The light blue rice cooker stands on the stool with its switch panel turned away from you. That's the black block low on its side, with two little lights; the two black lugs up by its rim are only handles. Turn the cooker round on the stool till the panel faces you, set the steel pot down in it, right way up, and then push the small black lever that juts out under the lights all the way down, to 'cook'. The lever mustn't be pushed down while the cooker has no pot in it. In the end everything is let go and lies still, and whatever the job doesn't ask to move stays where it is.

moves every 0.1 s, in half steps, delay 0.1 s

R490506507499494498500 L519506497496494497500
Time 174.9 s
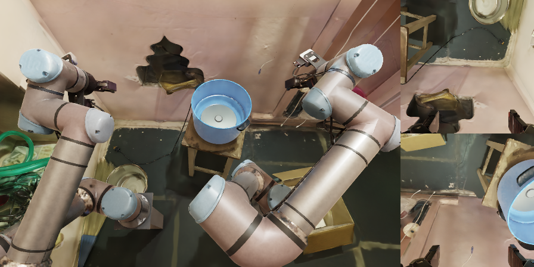C562 R593660382497588548400499496087 L407662377500587548400501499088

R479510515498486496500 L538512496495486494500
R456522532495472496495 L579524491488472486495
R438532545495460494495 L615532488484458481495
R415544561491444491491 L651542484478444475491
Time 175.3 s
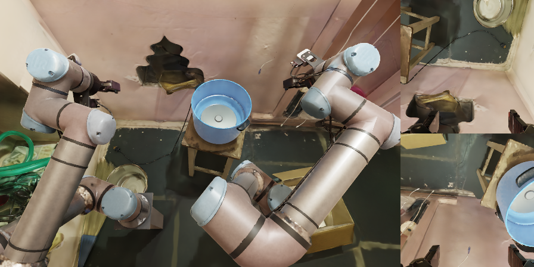C562 R589662385495588547401500489087 L413664376500589545400504491088

R397552575490434489491 L674548481474436471491
R383560584488424486491 L691554479473430469492
R374562591490420485492 L701556476470426468492
R370564593490416485491 L706558476469426466492
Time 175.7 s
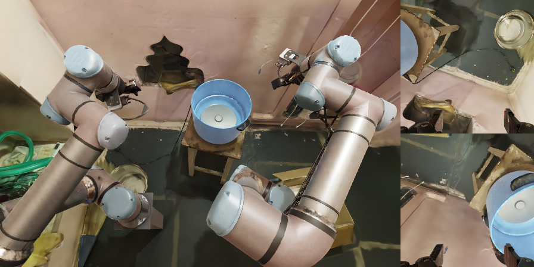C562 R577668394487591540408504462078 L434670374500594535408514464078

R367566595490416485491 L709558474469424466492
R367566595488416486490 L709558474469424466491
R366566593487414484491 L712558475469424466492
R366566593487414484490 L712558475469424466492
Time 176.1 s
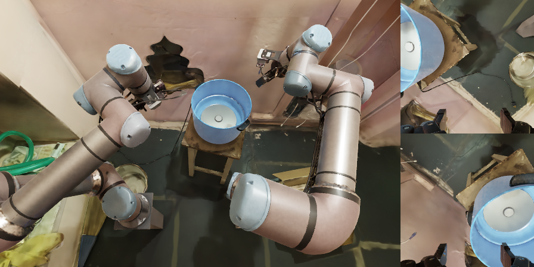C562 R562676405480593530427506432070 L459677371505597524427519435070

R367566595487414484491 L712558475468424464492
R367566595487414484490 L713558477468424464492
R367568595488414486492 L713558477468424464492
R371566590488418486491 L713558477468424464491
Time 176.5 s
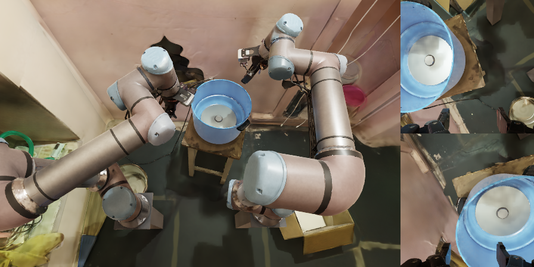C562 R546684417478596517456506410061 L484685369513598514454518413062

R375564586488420486492 L713558477468424464492
R387558578489428488493 L699554477469428466493
R398552572490434489494 L687552479471434470493
R412546561493444490494 L661546481476442474495
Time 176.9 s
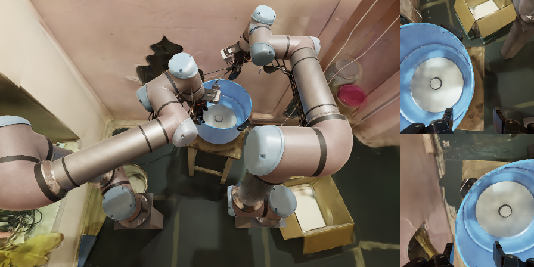C562 R532691427479598506487503401053 L510691366524597507486511402054

R425538552494454492495 L640540485479450477495
R442530541495464494500 L608532488484462481500
R456524532495472496500 L585524490488470486500
R472516521498482496500 L555516492491482491500
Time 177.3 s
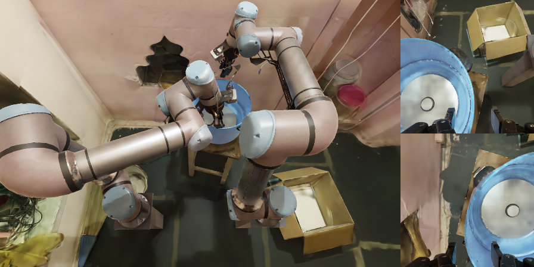C562 R523695433482598500506501400048 L525696364532595505506503400049

R483510511499488498500 L534510496495488494500
R490506507499494498500 L519506497496494497500
R495504503 L511502499
R496502502 L504502500
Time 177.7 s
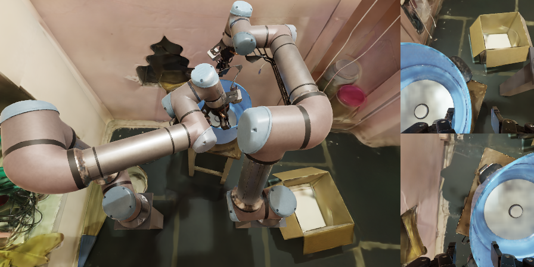C562 R521696435483599498510500401048 L529697364534594504511501401049

hold
hold
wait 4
R500518500500500500495 L500518500500500500495
R500536500500500500495 L500536500500500500495
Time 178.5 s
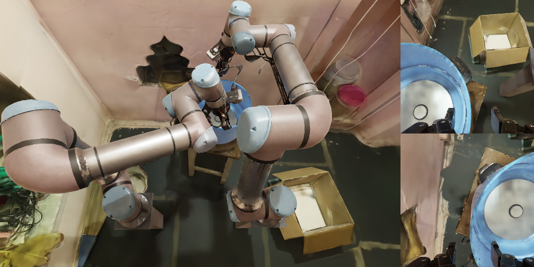C562 R521696435483599498511500401048 L530697364534594504511501401049

R500562500500500500489 L501564502500500500488
R498584501500500500489 L499586503500500500488
R498590501500500500488 L500594504500500500488
R498592501500500500489 L500596504500500500489
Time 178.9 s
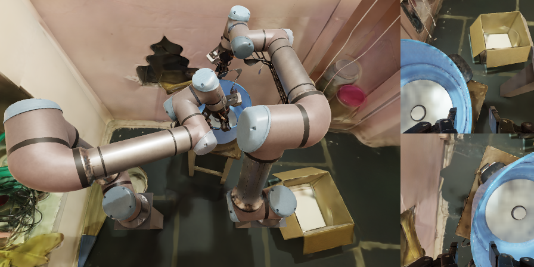C562 R521704435483599498511500401039 L530705364534594504511501401038

R498582501500500500491 L497586504500500500492
R500574500500500500492 L497576504500500500492
R500558500500500500494 L498562501500500500495
R500546500500500500495 L498550501500500500495
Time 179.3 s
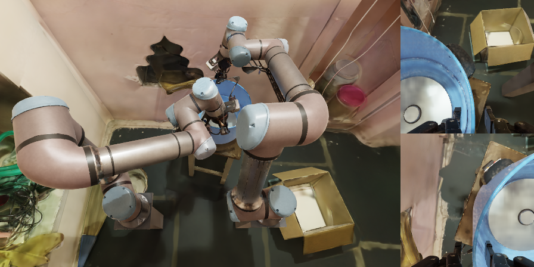C562 R521713435483599498511500401030 L530715365534594504511501401030

R500530500500500500492 L498532501501500502493
R500518500500500500493 L498520501501500502493
R500510500500500500471 L498510501501500502472
R500506500500500500472 L497506499500500500472
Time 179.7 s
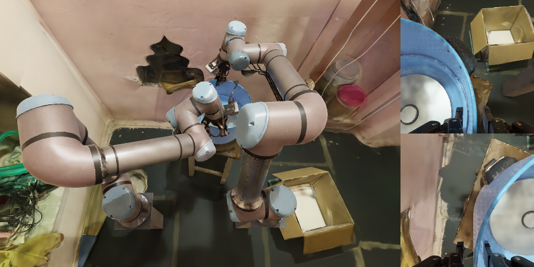C562 R521717435483599498511500401024 L530718365534594505511501401023

R500504500500500500476 L497504499500500500477
R499502498500500500477 L497504499498500501478
R499500498500500500490 L497502499498500501492
R500500500500500500493 L496504500498500501495
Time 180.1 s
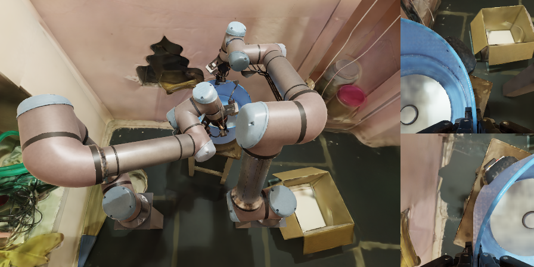C562 R521717435483599498511500401007 L530718365534594505511501401006

R500500500500500500493 L496504500498500501495
R502500499500500500493 L497504499501500502495
L497504499
L497504499
L497504499
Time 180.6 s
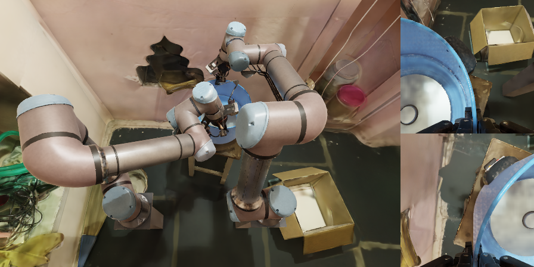C562 R521717435483599498511500401007 L530718365534594505511501401006

L496504500
L496502500
L496502500
L496502500
L496502500
L497502499
L498502501
L498502501
L498502501
R500492500 L497496499
R500486500 L497490499
R510482502500508500493 L488484499498508501495
R519476502500516500493 L479480497500516500495
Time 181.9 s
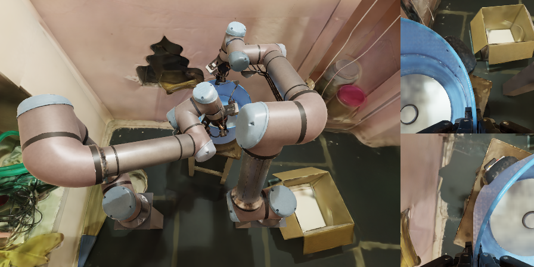C562 R521717435483599498511500401007 L530718364533594504511501401006

R539476502500532500493 L462478499499530498495
R555474503500544500493 L446480500499542498495
R571480498500556500493 L432486503499556498495
R580484495500566500493 L420490507500564500495
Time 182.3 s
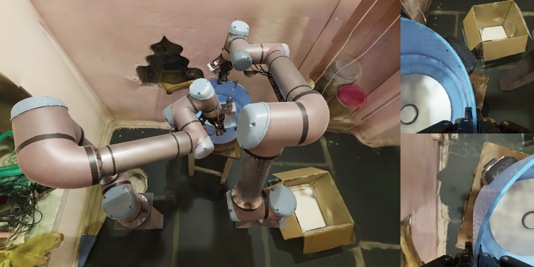C562 R525715435483599499497499400006 L525716364534594499497500400006

R588488487502570499493 L415494514502570499495
R589490481502574499493 L412494520502572499494
R589490473503576501493 L411496527501574497495
R588492466503576501494 L412494534501576497494
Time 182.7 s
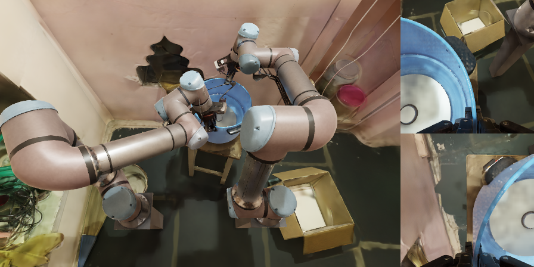C562 R536715433484599504468499405006 L515716366532594490468500405006

R585492459503576501493 L415496541499576498495
R581492452502576499493 L420496545499576498495
R577492445502576499493 L423496552499576498495
R573492440502578499493 L429496559499576498495
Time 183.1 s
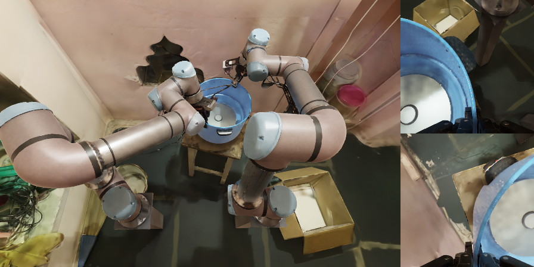C562 R546715428486599510440499420006 L504716371527594480440500420006

R568492434500578500493 L434496565499576498495
R563492430500578500493 L437496570499576498495
R556492424501576502493 L444498576500576500495
R550492421503576501493 L448498578500576500495
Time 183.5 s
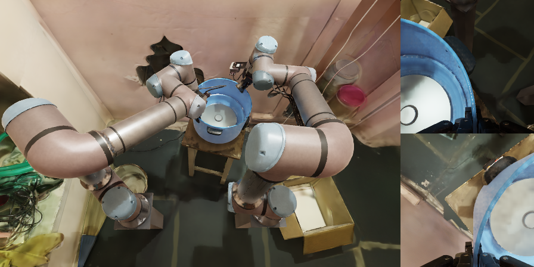C562 R554715420490599513418499443006 L496716378520594472418500443006

R543492417502576499493 L455498584500576500495
R537492414502576499494 L460498585500576500495
R529492411502576499493 L469498590499576498495
R523494409502576499494 L477498591499576498495
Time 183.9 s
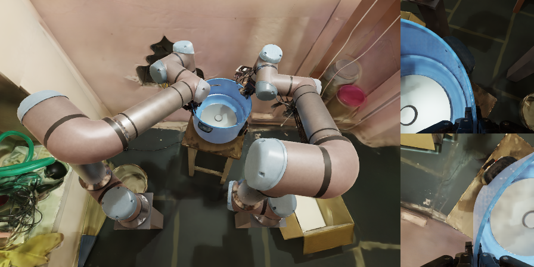C562 R558714410495599516404500472006 L491716388510594467404500472006

R515494410502576499493 L485498593499576498495
R509494408503578501493 L492498594500576500495
R500494408503578501493 L501498594500576500495
R493494407503578501493 L505498594500576500495
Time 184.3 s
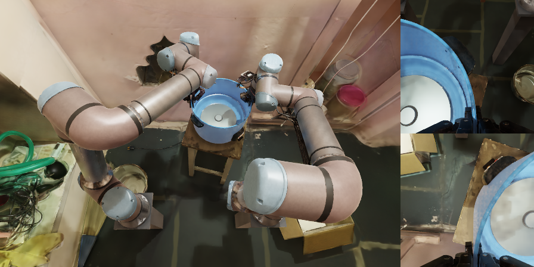C562 R560714399501599516400500504006 L489715400499594465400500504006

R484494407500576500493 L513500592500576500495
R476494409500576500493 L519500591500576500495
R472494413500574500494 L527500585500574500495
R467494418502572499494 L532500580500572500495
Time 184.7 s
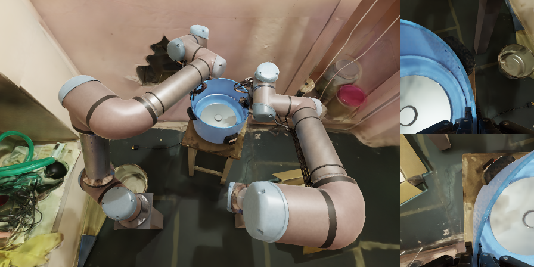C562 R558714388506599515406500535006 L491716411488594467406500535006

R466496430502564499494 L535500570500564500495
R466498439502556499494 L534502559500556500495
R472500454502544499494 L530504545500544500495
R476502465502534499494 L526506534500534500495
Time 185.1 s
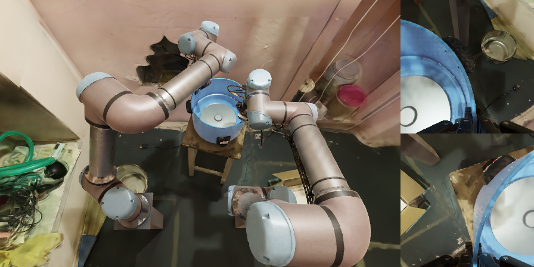C562 R554715379510599513419500558006 L495716419480594472418500557006

R485504479500522500493 L518508522500524500495
R491504487501514502493 L513508512500514500495
R495504494501506502493 L507508505500508500495
R498504496 L505508502
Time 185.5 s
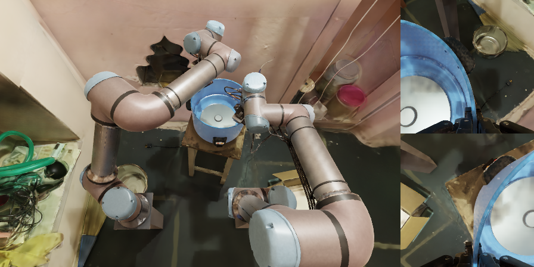C562 R552716377511599512424500565006 L496717422478594473424501565006

L503506501
L503504501
R500498500502500499528 L503502501500502500530
R499496503502500499528 L503502501500502500530
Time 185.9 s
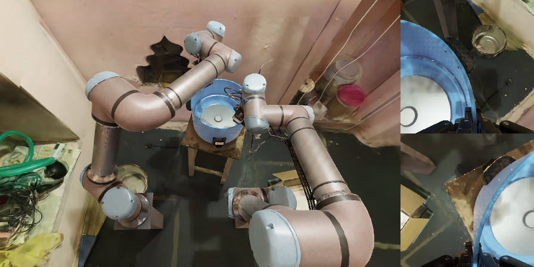C562 R552716376511599512424500565006 L497717422478594473424501565006

R499496503502500499529 L502500499500500500530
R499496503502500499529 L500500500500500500530
R500498500500502500518 L500500500500500500517
hold
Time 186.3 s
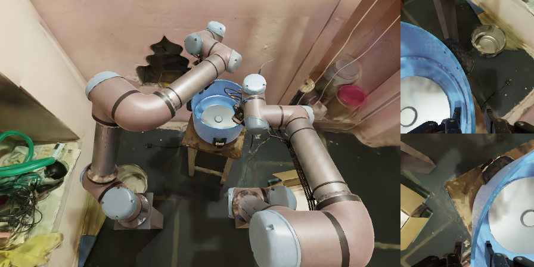C562 R552716377511598513424500565035 L497717422478594473424501566036

hold
hold
hold
hold
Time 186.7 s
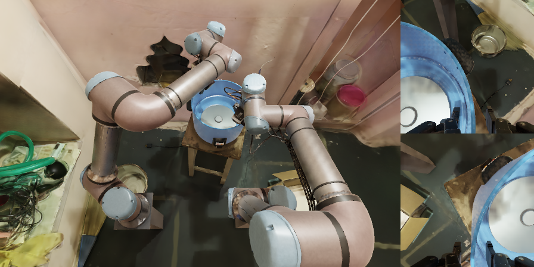C562 R552716377511599513425500566035 L497717422478594473424501566036

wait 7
R497480499 L500480500
R495460496 L500458500
R505420504496502506500 L469436496499502498500
R515386512493506513500 L438420489
R548376541481516530512 L392452481500504496500
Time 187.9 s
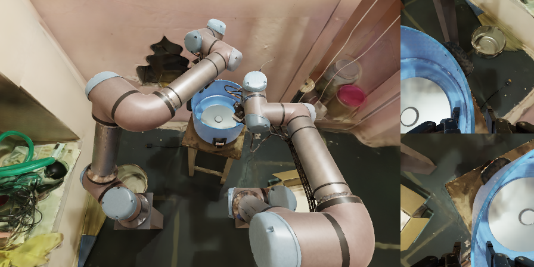C562 R552710377510599512425500566035 L495713422478594473425501566036

R577376568473524543512 L352492474501506493500
R599392589464530557520 L329540468500510491500
R613408599459534566520 L315574466499512489500
R618422604458538571520 L311596464499512489500
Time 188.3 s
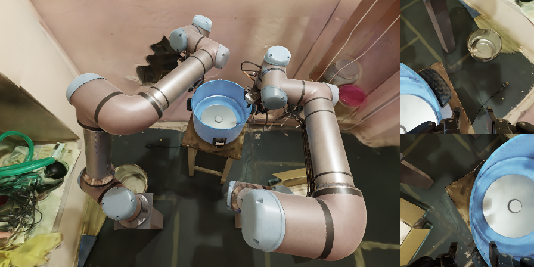C562 R561696385492600499432495574047 L478713419480594474427503568036

R619432606456540572517 L312610461498514487500
R620438607455540575519 L315620462498514487500
R621444609455542575517 L318626460499516485500
R625446614453540575519 L323634460499516485500
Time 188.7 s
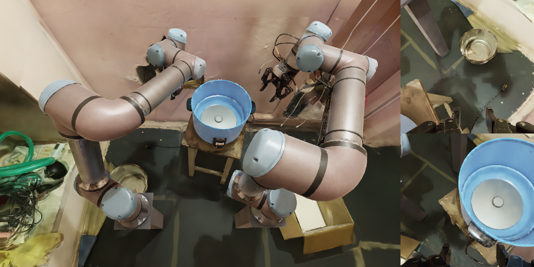C562 R575688398461591484447492585064 L456726415483595474431507572036

R630448618452540574517 L328640457499516485500
R630450618458538566516 L334646456499518485505
R626454615461534560514 L339652456499518485505
R613464604470526547509 L347658455498518483506
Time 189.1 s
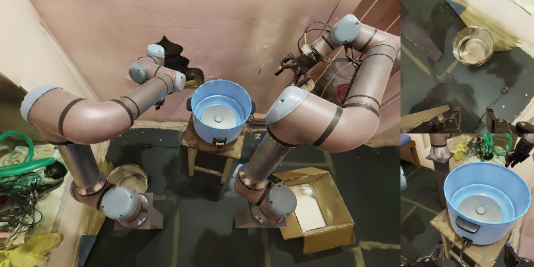C562 R591682412434571477464496593081 L435743410488596475437512577036

R600470591479520533507 L353666454498518483506
R579480572487512522500 L363674451498518483500
R561488554493506513500 L371678449498520483500
R541494535496504506500 L379684447498520483500
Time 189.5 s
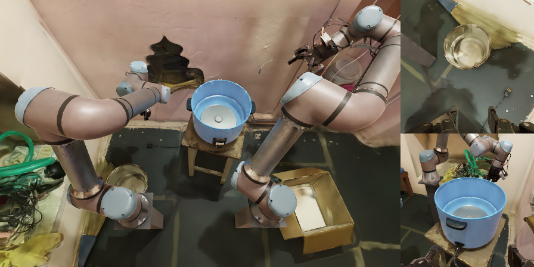C562 R602678423423560477471500596087 L418764405492596475444517581042

R524496521 L385688446498520483500
R513498512 L391690445498518483500
R507500505 L395692444498518483500
L397694443496518484500
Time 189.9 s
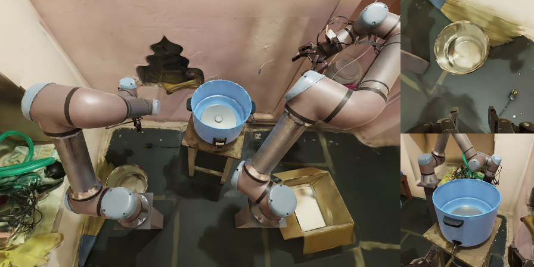C562 R605678425422559478472500596087 L404786400497597475452521585042

L399694442496518484500
L395692439497518486505
L392690438497516486505
L384682436499516485506
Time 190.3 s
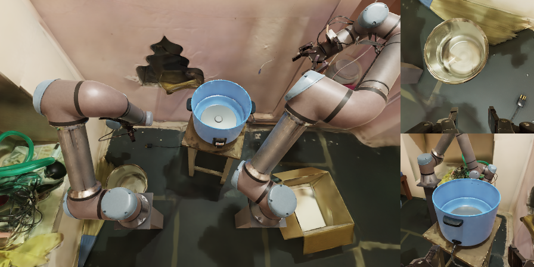C562 R605678425422559478472500596087 L392809393501596473460525588042

L374676434499516485506
L366670436500514487500
L360666437498514487500
L373662445499512489500
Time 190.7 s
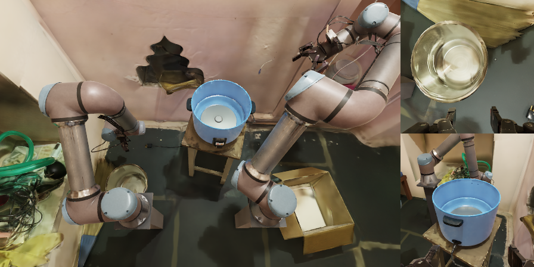C562 R605678425422559478472500596087 L377831386505596473468528591047

L388660452498510492500
L417648464499508494500
L440636474500506496500
L463610485
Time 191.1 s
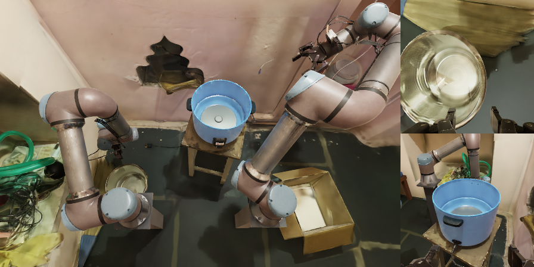C562 R605678425422559478472500596087 L364849380508596472472529592047

L479586490
L488558495
L494534496
L496518497
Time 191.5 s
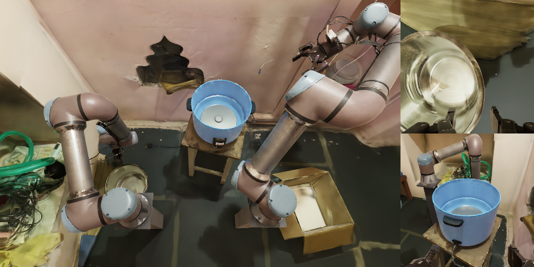C562 R605678425422559478472500596087 L362859379508596472474529592047

L499510498
L499504498
hold
hold
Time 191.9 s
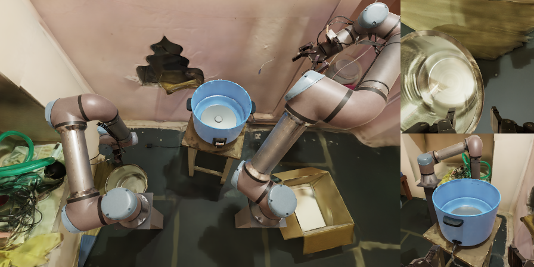C562 R605678425422559478472500596087 L361860379508596472474529592047

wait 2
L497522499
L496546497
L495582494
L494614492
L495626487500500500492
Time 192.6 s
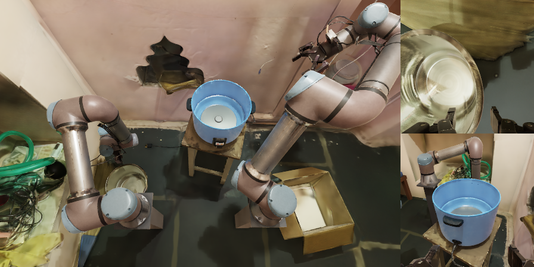C562 R605678425422559478472500596087 L361867379508596472474529592047

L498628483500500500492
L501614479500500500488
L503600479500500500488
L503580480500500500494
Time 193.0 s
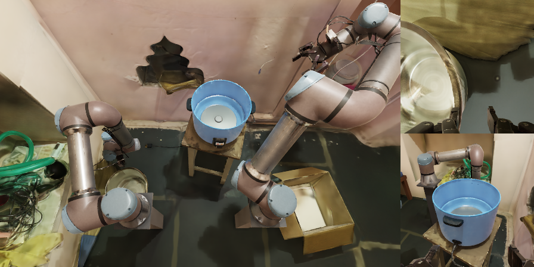C562 R605678425422559478472500596087 L361881377508596472474529592039

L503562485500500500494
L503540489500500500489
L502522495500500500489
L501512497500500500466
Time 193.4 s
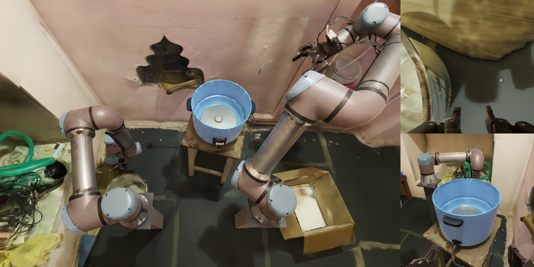C562 R605678425422559478472500596087 L361888375508596472474529592033

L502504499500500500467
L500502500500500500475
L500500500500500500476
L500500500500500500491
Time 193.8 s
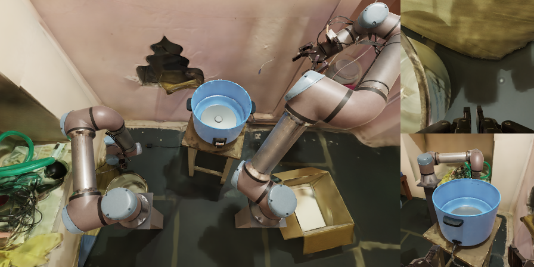C562 R605678425422559478472500596087 L361889375508596472474529592000

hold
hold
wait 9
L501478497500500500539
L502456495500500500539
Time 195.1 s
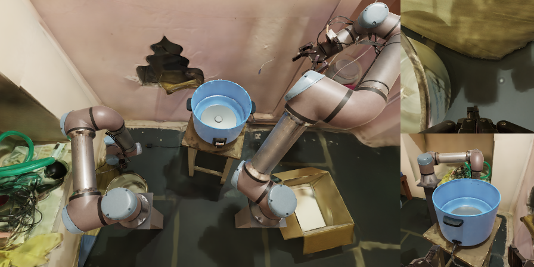C562 R605678425422559478472500596087 L361889375508596472474529592000

L503426483500500500540
L504402473500500500540
L509422444500500500530
L512448418500500500516
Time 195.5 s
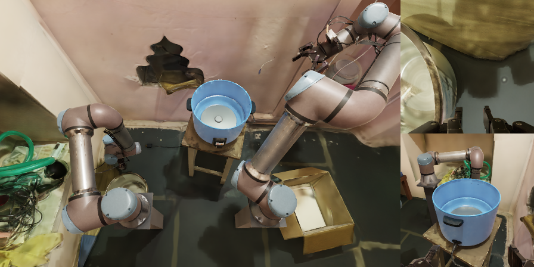C562 R605678425422559478472500596087 L362880372508596472474530592040

L513496415
L512536422
L510558441500500500492
L509572453500500500491
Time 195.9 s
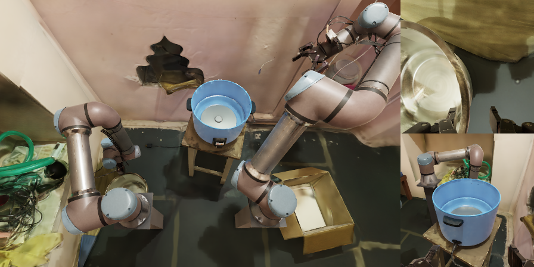C562 R605678425422559478472500596087 L363880362508596472474529592045

L508564467500500500490
L505554479
L504536487500500500487
L503522492500500500488
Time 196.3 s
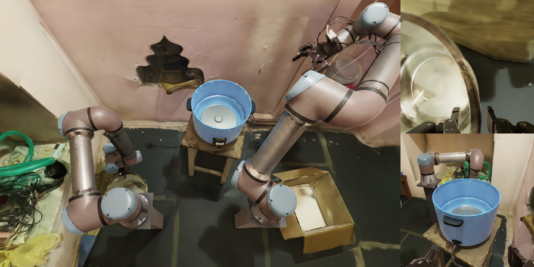C562 R605678425422559478472500596087 L364887359508596472474529592036

L500512496500500500464
L499506498500500500465
L500502500500500500475
L500500500500500500476
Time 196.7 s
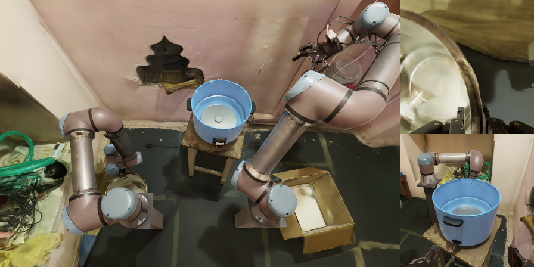C562 R605678425422559478472500596087 L364889358508596472474530592010

L500500500500500500490
L500500500500500500492
L500500500500500500492
L500500500500500500492
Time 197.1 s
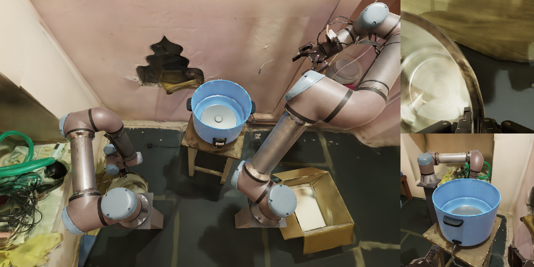C562 R605678425422559478472500596087 L364889358508596472474529592009

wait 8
L503482501
L503466501
L505432506500494500492
L506402512500490500492
L513366520500482500492
